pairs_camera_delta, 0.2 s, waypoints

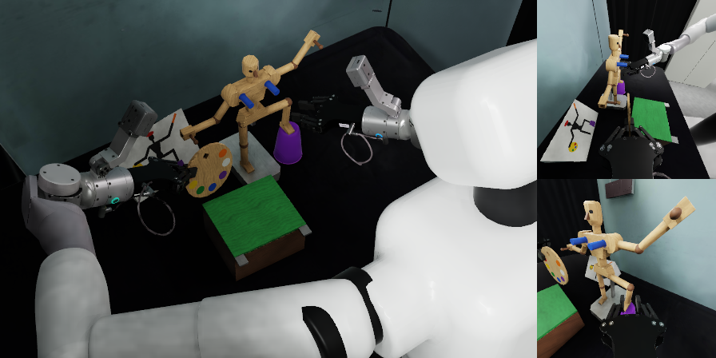R 67 -139 1352, -89 -15 43, 38 -76 52, 26. L -141 -15 1192, 69 -15 71, 66 54 -53, 5. Camera 1118, 1 -62 -79

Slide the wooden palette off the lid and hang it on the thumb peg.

R: position x=+0 y=+0 z=+0 rotation rx=+0.1 ry=+0.4 rz=-0.4 grip=+1 | L: position x=-10 y=-22 z=+8 rotation rx=+3.7 ry=-4.0 rz=+6.6 grip=-5
